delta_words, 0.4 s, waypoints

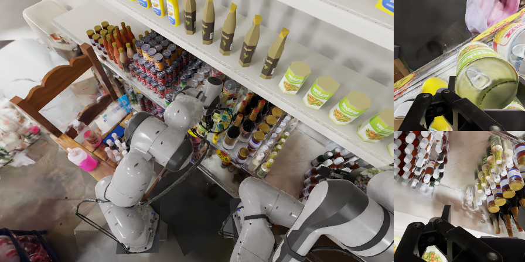R 438 611 181, 20 88 43, -94 5 34, 89. L 61 1058 624, -9 99 -8, -31 5 95, 78. Camera 1275, 1 88 48, 100 -1 0

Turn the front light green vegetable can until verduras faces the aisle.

R right 1 tipaway 0 L right 12 up 7 away 3 ccw 1 tipright 1 close 40
